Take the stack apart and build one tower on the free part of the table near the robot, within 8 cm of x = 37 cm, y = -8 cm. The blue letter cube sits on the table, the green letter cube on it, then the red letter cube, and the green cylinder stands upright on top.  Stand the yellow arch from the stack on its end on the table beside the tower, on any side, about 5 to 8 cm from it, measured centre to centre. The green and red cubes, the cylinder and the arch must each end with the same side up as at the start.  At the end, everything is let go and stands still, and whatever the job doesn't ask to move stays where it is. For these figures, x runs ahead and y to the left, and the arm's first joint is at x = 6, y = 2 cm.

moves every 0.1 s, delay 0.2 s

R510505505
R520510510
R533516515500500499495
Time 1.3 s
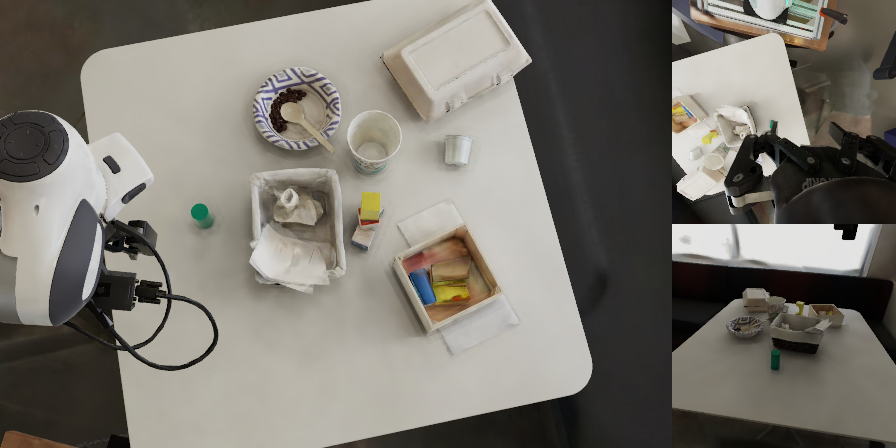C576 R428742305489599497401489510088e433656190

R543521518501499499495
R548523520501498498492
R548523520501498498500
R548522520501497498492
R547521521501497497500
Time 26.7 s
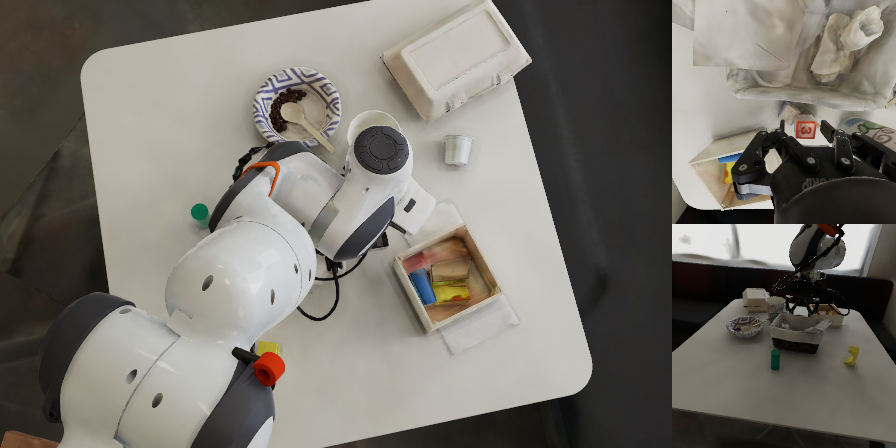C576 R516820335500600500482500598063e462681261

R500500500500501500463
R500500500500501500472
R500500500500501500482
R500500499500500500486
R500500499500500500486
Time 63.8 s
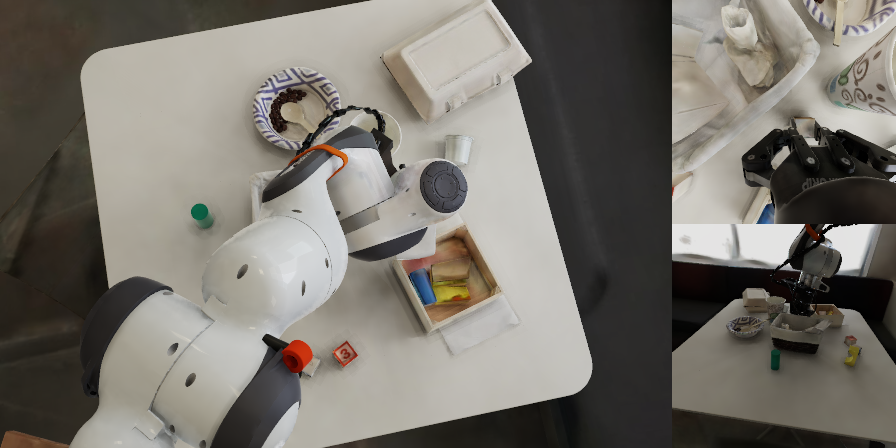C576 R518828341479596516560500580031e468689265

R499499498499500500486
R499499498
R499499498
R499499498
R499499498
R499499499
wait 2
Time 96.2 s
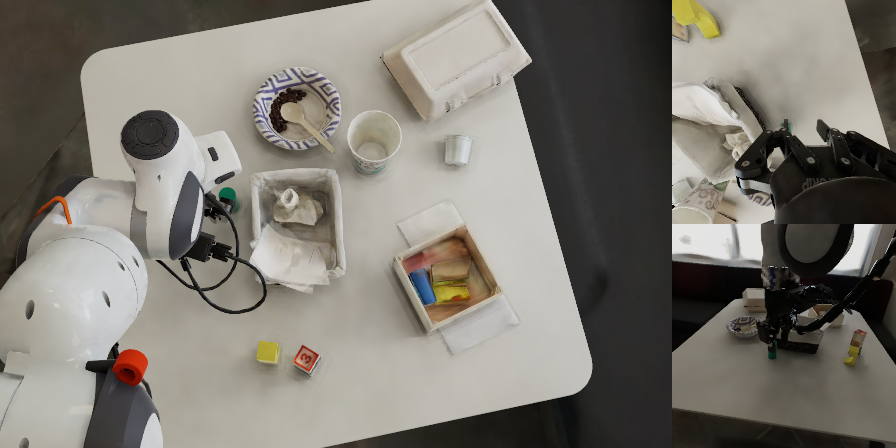C576 R446810336500600500406500534054e439666250

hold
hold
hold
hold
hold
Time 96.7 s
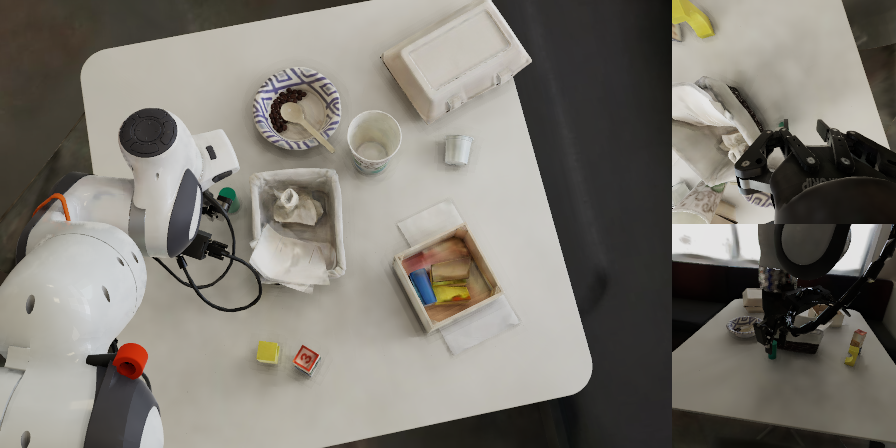C576 R446811337500600500406500535054e439667250

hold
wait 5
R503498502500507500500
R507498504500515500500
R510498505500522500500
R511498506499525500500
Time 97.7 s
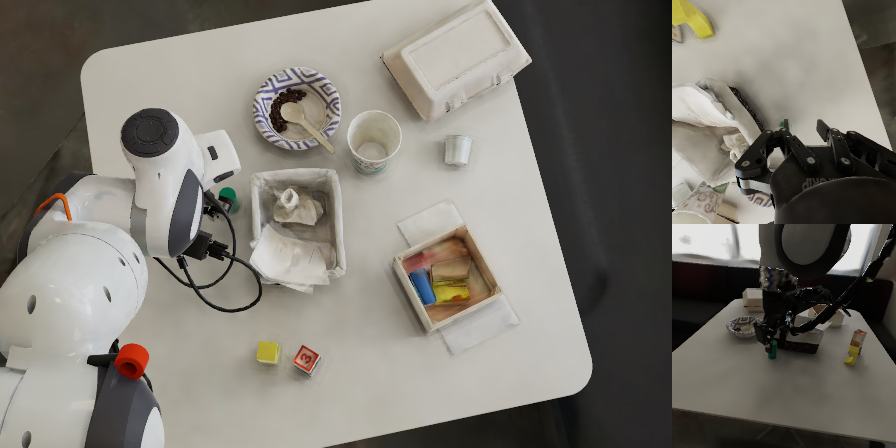C576 R447811337500600500408499540054e440667250

R512499506499527500500
R511500505498528500500
R509501505498529499500
R508502504497529499500
R506502504497529500500
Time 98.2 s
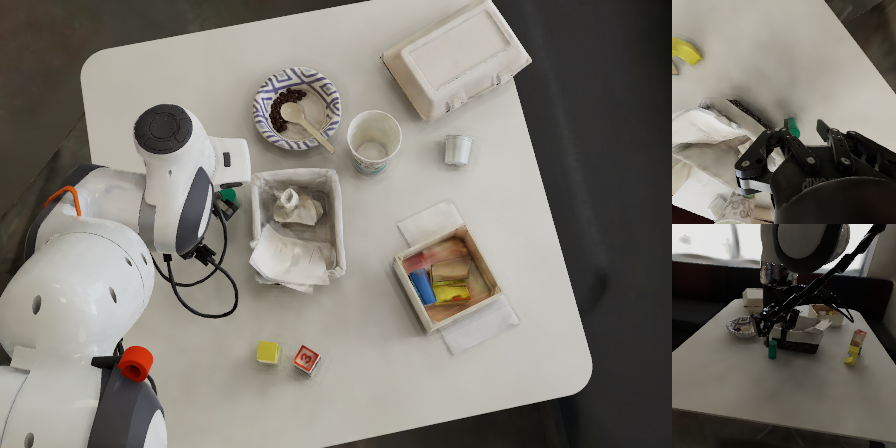C576 R451809340499600502426498567054e440667251

R506502504497529500500
R507502505497529500500
R508502505497529500500
R508504506497529500500
R509505506496529500500
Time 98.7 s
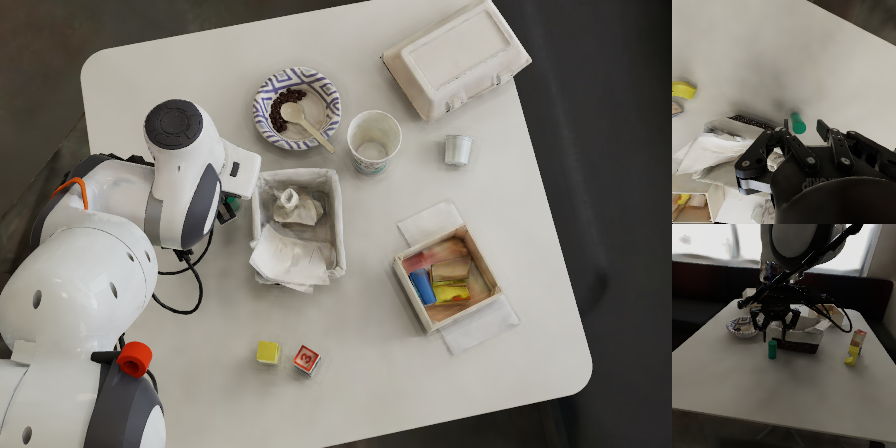C576 R454809342499600503455497589054e440668252

R508509507496523500500
R508513508496518500500
R505518505497511500500
R502520502497506499500
R500520501497503499500
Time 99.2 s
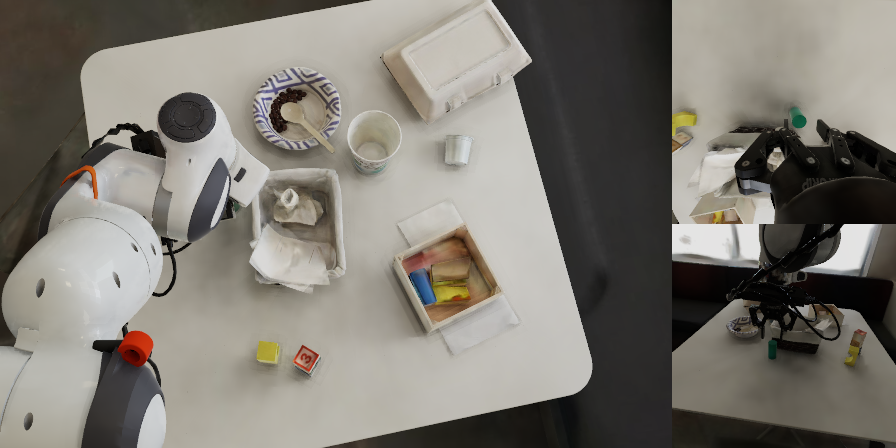C576 R457812345499600502481498598054e439670255

R500517501498502499500
R500512503
R500510502
R500510502
R500511501
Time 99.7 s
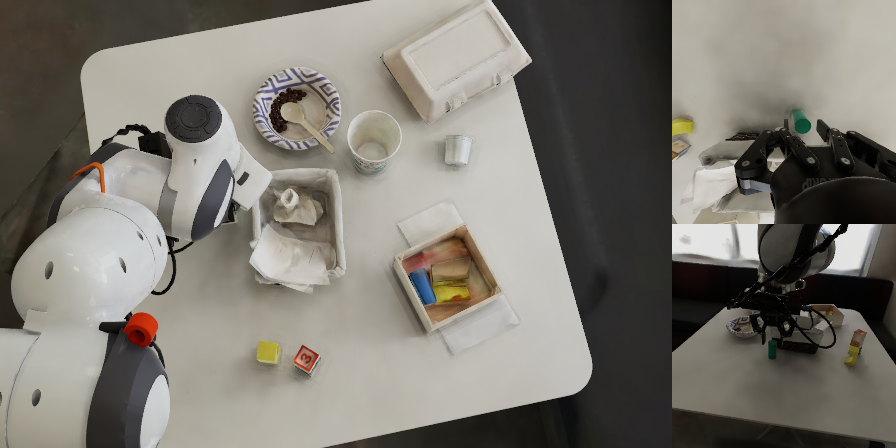C576 R457817344499600500483500599054e439673259

R499510501
R499509501
R499508500
R499506501
R498505501
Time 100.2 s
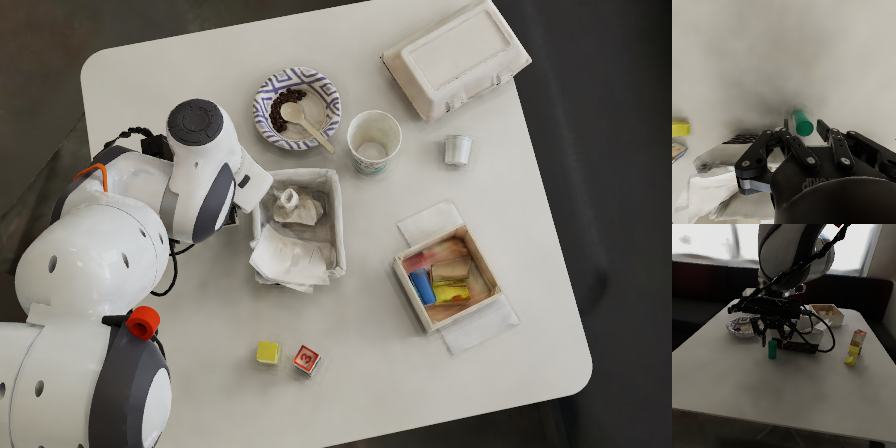C576 R457820344499600500484500599054e439674260

R498504501
R498503501
R498503501
R498503501
R499502501
R501502501
R502501501
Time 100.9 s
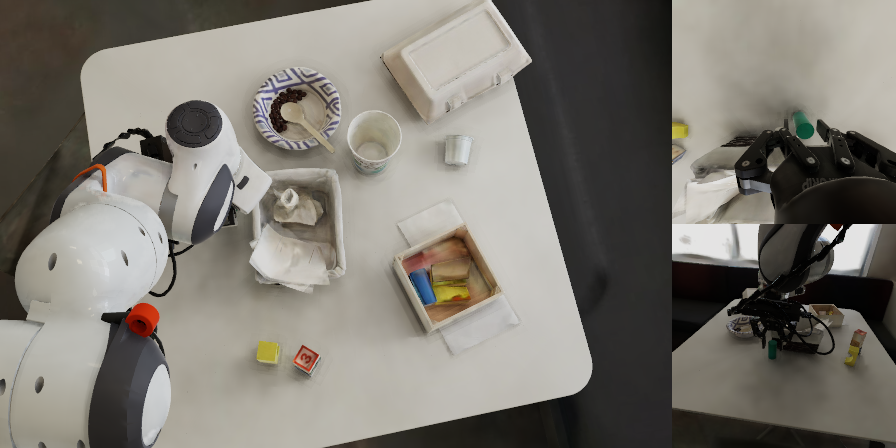C576 R457820344499600500484500599054e439675261

R502500501
R502500501
hold
hold
hold
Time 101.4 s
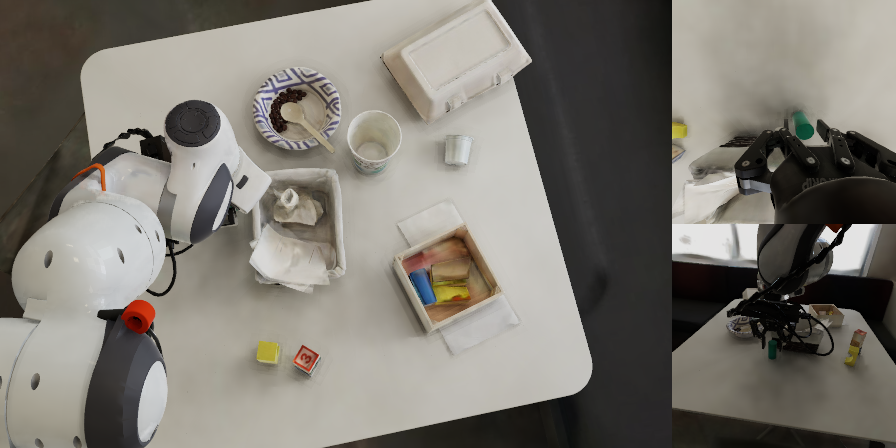C576 R457821344500600500484500599054e438675261

hold
R499499499500500500462
R499499499500500500462
R499500499500500500465
R499499499500500500475
R500499499500500500484
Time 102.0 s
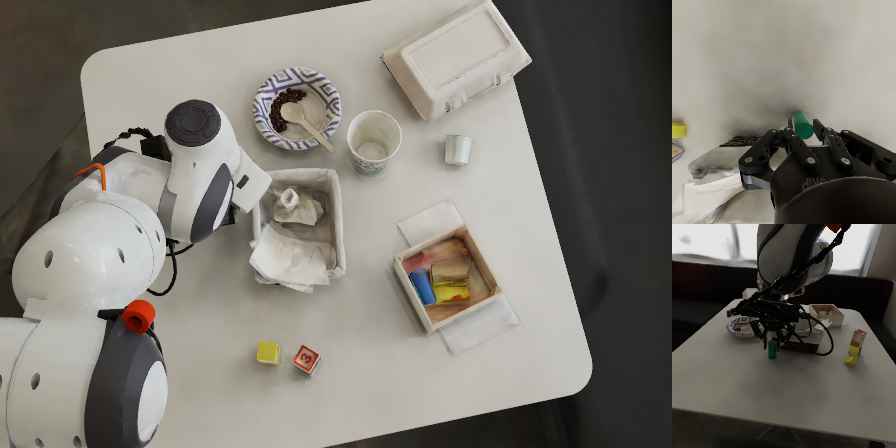C576 R457821344500600500484500599033e438675261

R500500499500500500488
R500500499500500500488
R500500499500500500488
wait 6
R499491497
R499482495
R498477492
R498473488
R496471479
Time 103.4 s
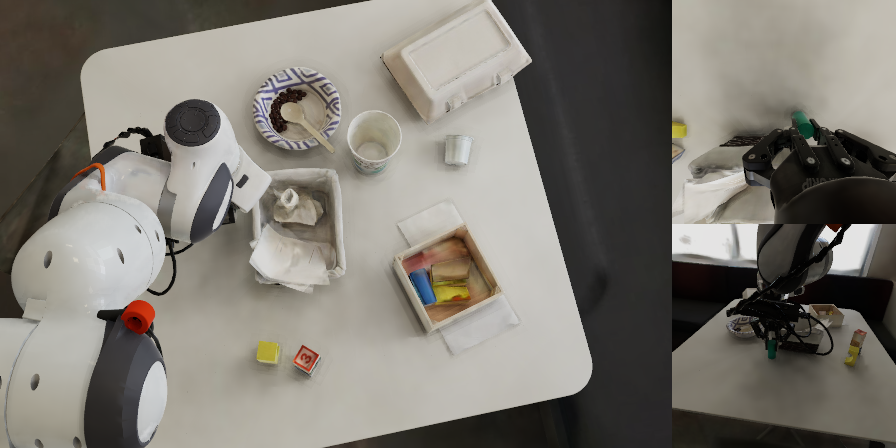C576 R457819345500600501484499599029e438674259

R496471472
R495471461
R495470453
R495471445
R496471442
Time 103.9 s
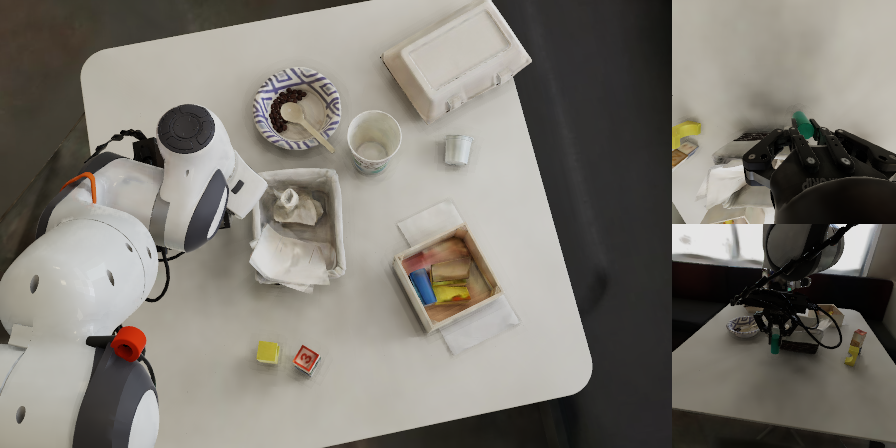C576 R456812339500600502484498599029e438668252

R498473441
R501474442
R503477446
R504478450
R507480453
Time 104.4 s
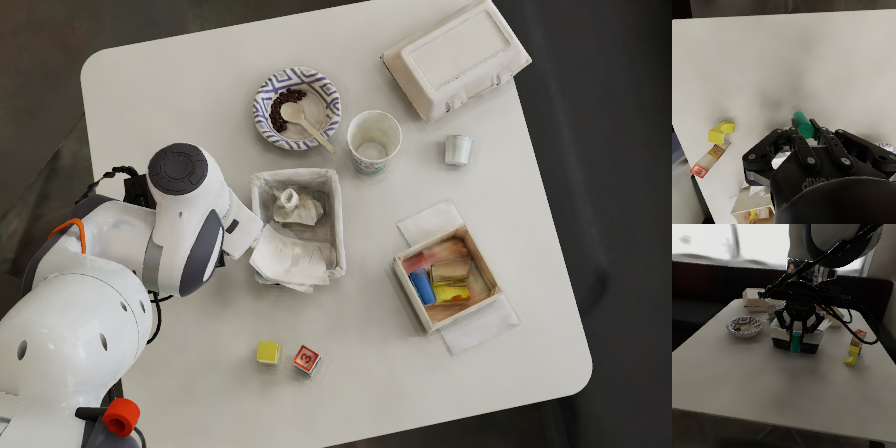C576 R456805319500600500484500599029e439660237

R509481455
R514481456
R517481456
R521481457
R522481457
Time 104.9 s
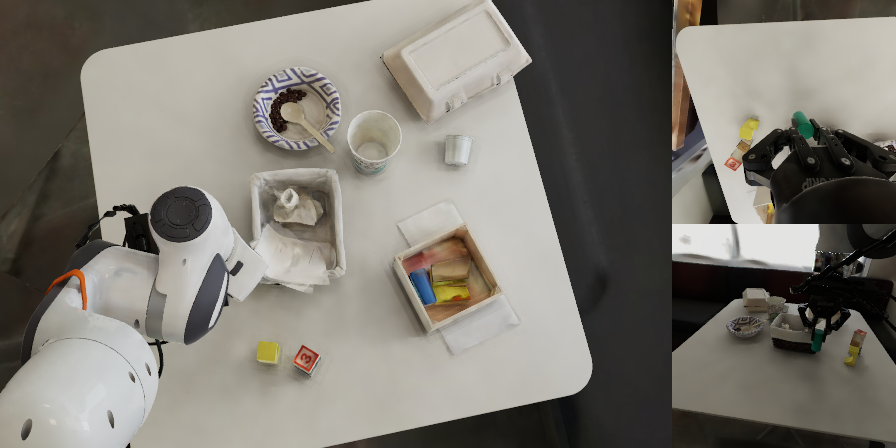C576 R459802307500600499484500599029e441656224

R525481457
R528481456
R533481457
R536481458500497500490
R538482460500496500490
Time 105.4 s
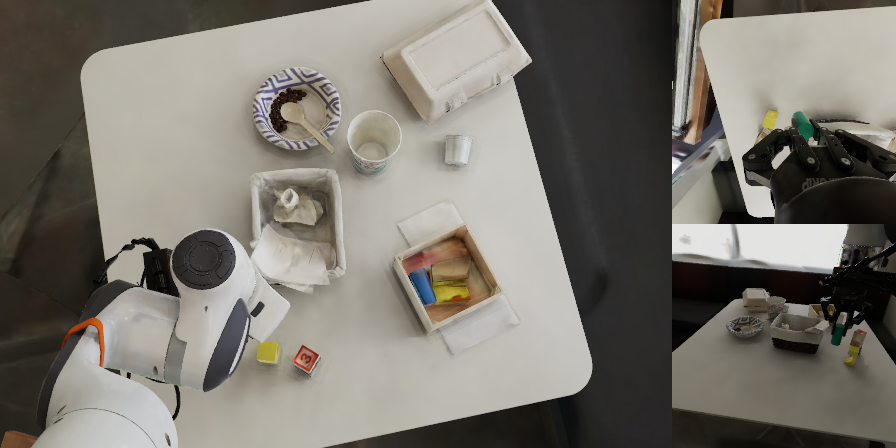C576 R470798293500600500487500599029e443655209

R537483464499496500490
R529486472499496500490
R525488476499496500490
R523490480499496499490
R522491481499496499490
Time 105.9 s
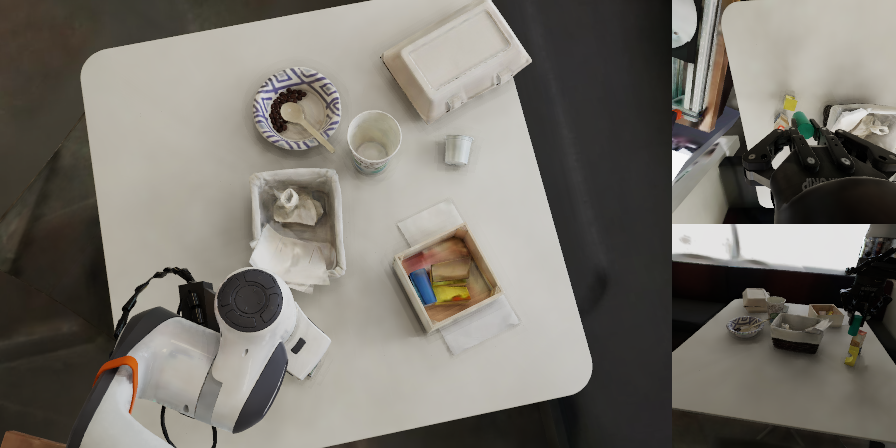C576 R481794284499600501487499599029e443655200

R520492482499496499490
R518492484499497499490
R514493486499497500490
R513493488499497500490
R513493488499496500490
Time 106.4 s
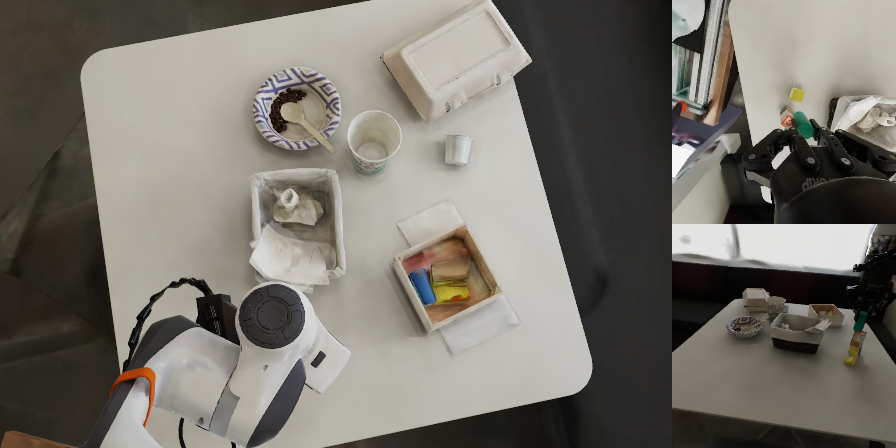C576 R486793281499600501487499599029e443655198

R514493488499496499490
R515493488499496499490
R514493489499497499490
R512493491499497499490
R510493492498497499490
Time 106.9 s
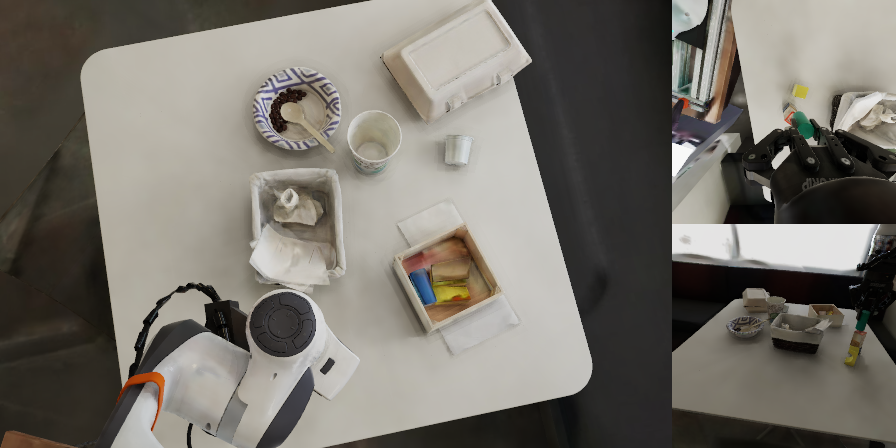C576 R488793279499600501487499599029e443655197

R509493493498496499490
R508493494498496499490
R508494495499497499490
R505495497
R503497498
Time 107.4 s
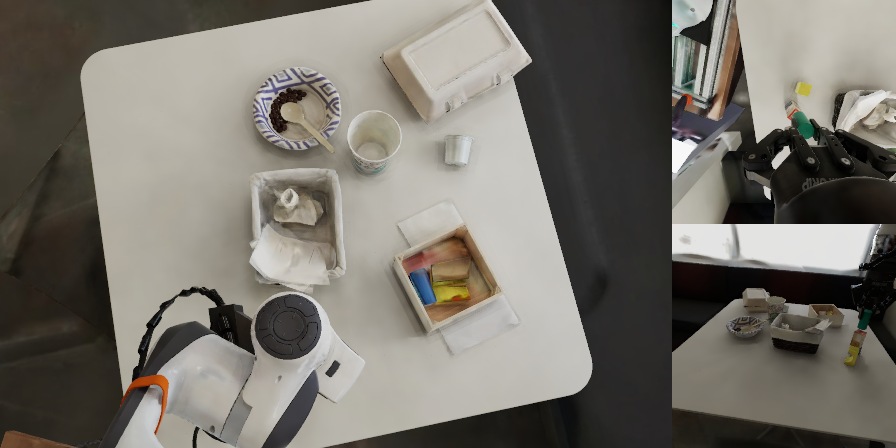C576 R490793277500600500484500599029e443655196

hold
hold
hold
hold
hold
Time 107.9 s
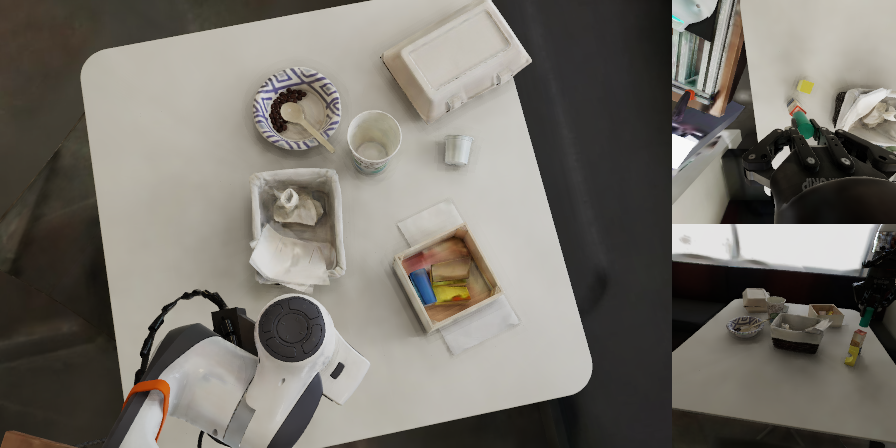C576 R491791277500600500483500599029e443655196

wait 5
R499506501
R500509502
R500512502
R500514504
R501511505
R500512505
R499512505
R499511505
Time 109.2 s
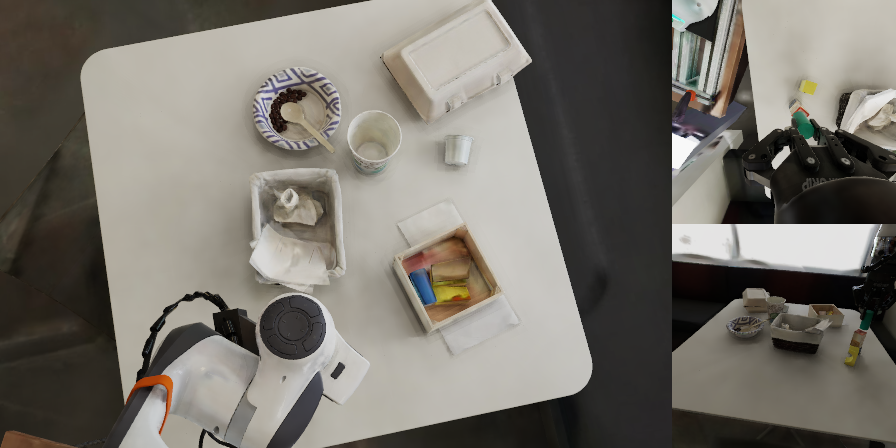C576 R491794276500600498483502599029e444655198

R498509505
R498507505
R497506505
R497505505
R497504505
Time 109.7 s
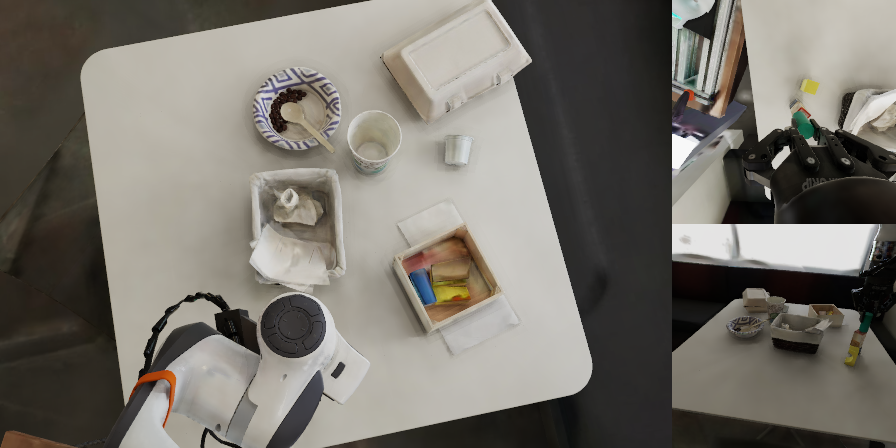C576 R491796276500600497483503599029e444655200

R497504504
R497503503
R498502502
hold
hold
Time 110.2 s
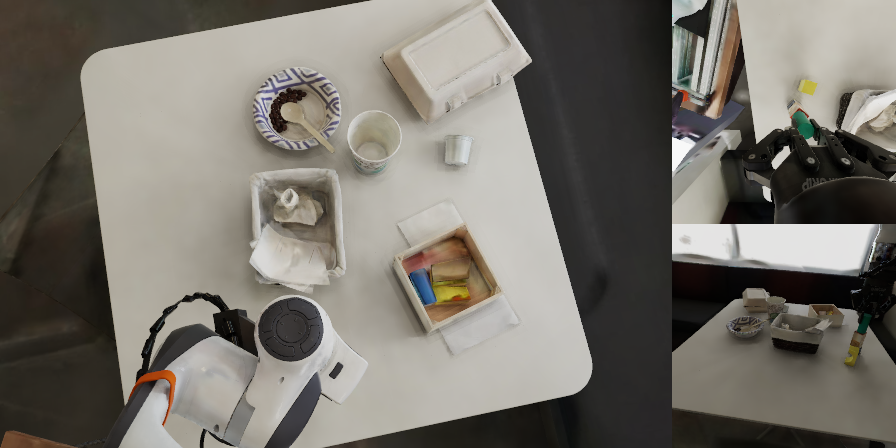C576 R491797277500600500483500599029e445655201

hold
hold
R500499500500500500526
R500499500500500500526
R500499500500500500525
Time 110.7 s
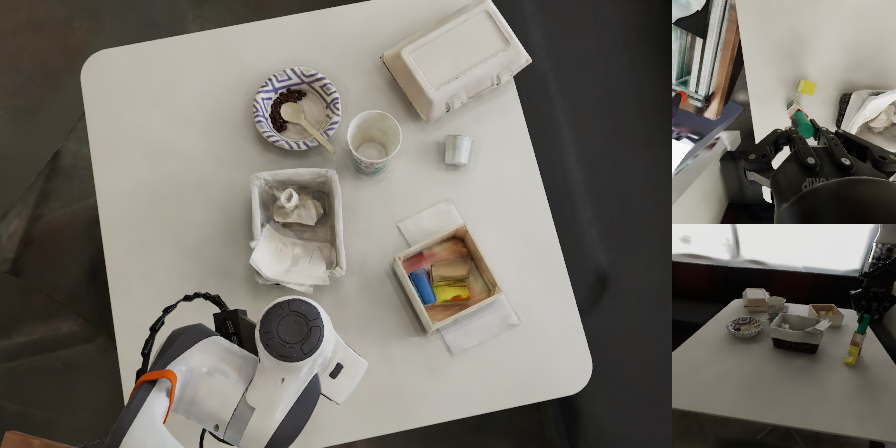C576 R491797277500600500484500599029e445655201

R500499500500500500516
R500499500500500500507
hold
hold
hold
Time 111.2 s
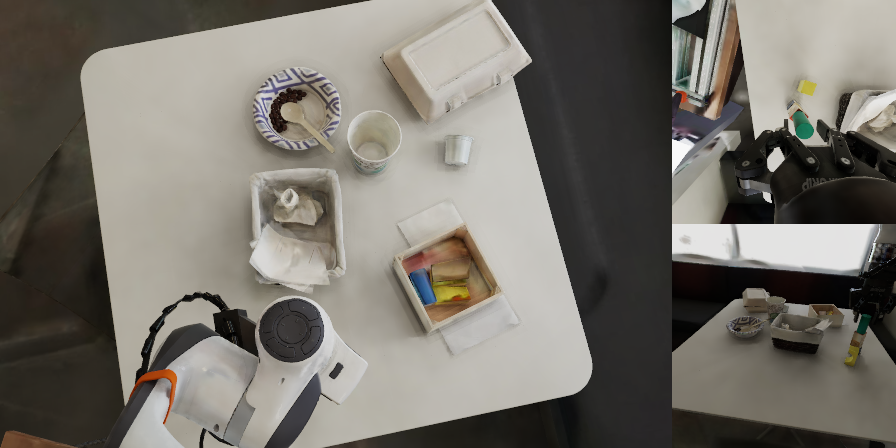C576 R491797277500600500484500599054e444655199

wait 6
R499486498
R498473497
R498456497
R500442498
R502448498
R504460496
R503478493
R503491492497502499500
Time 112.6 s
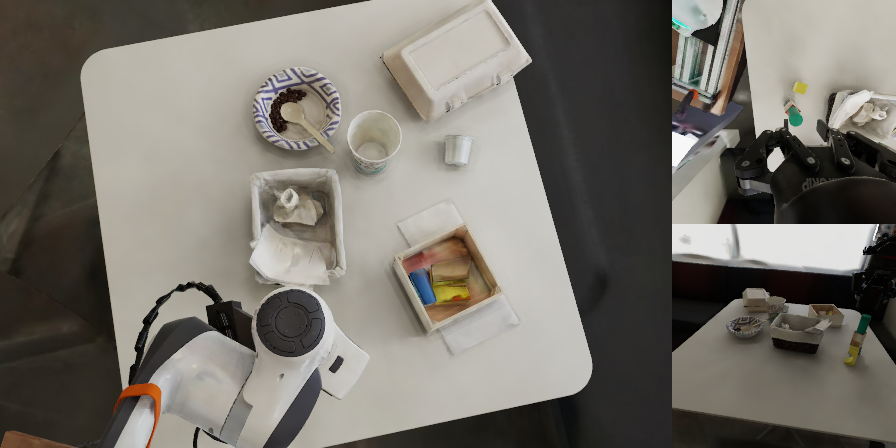C576 R490782279499600502482498598054e441656189

R503497492496502499500
R504499493496502499500
R504499493496502498500
R504499494497502498500
R504499495497502498500
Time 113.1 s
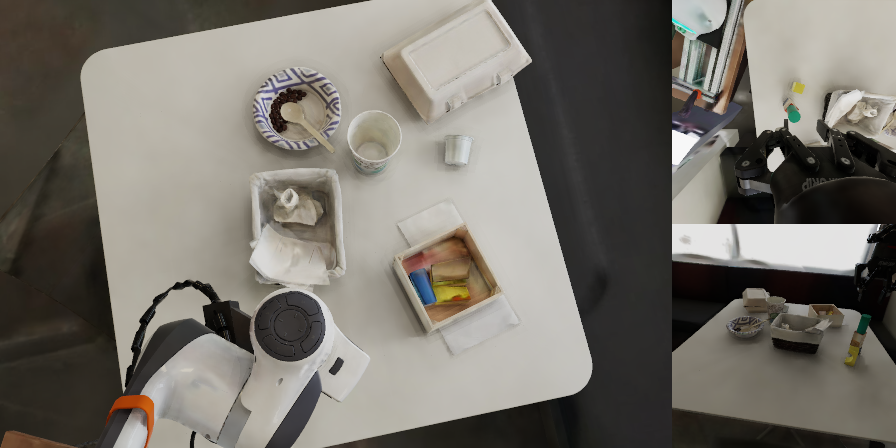C576 R490780278498600502482498598054e440657185

R504499497
R504500498
R503500499
R502501499
hold
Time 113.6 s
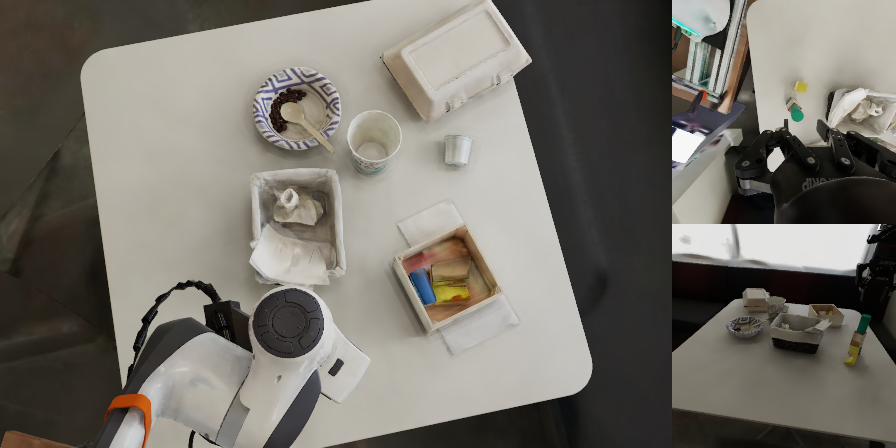C576 R490779277500600500484500599054e439657185

hold
hold
hold
hold
hold
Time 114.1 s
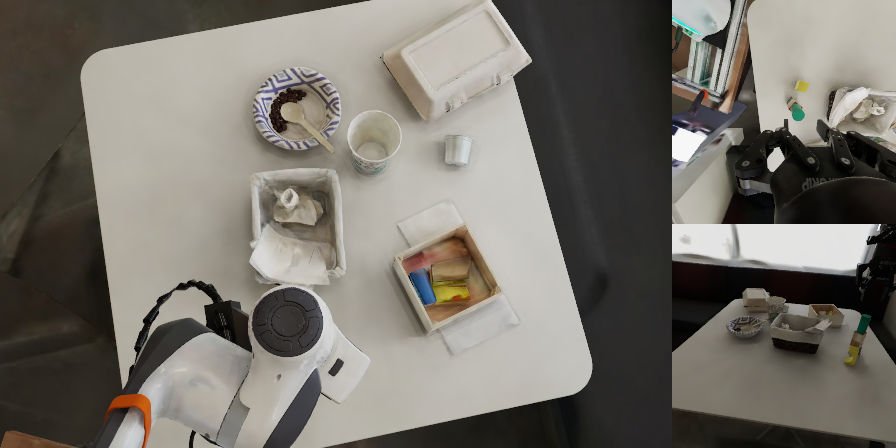C576 R491780277500600500484500599054e439657186

hold
hold
hold
hold
hold
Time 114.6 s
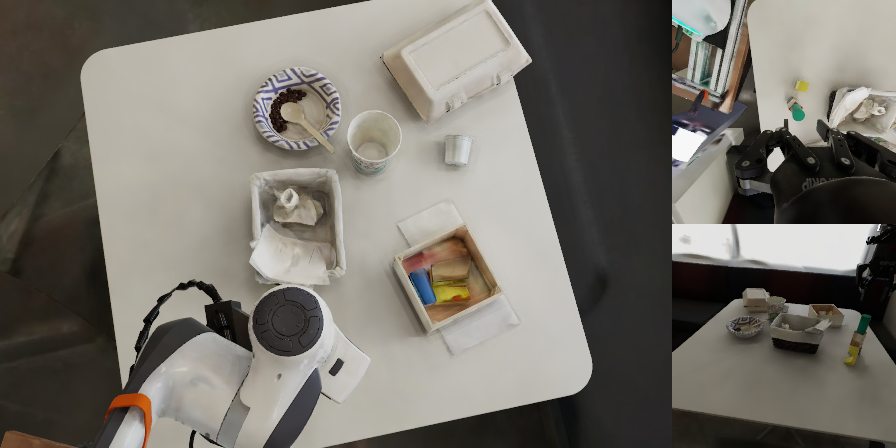C576 R491780277500600499484501599054e439657186

hold
hold
hold
hold
hold
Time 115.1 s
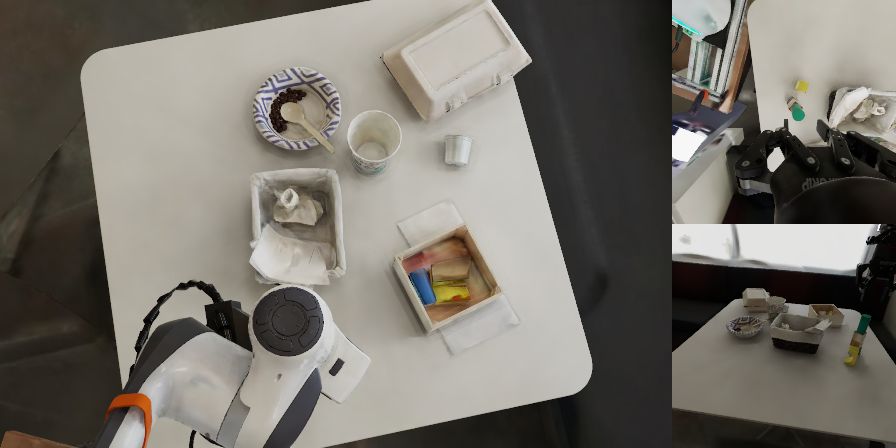C576 R491780277500600499484501599054e439657186

done
